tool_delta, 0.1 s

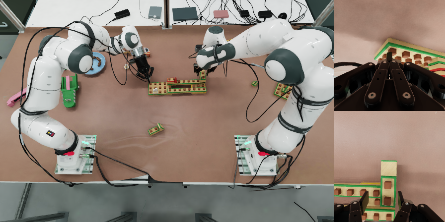R 209 1001 723, -4 100 1, 100 4 4, 57. L -142 1047 702, 30 73 -61, 89 1 45, 0. Camera 1087, -2 91 42, 100 2 0

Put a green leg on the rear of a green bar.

R496507433496499502530 L513501517499501497500
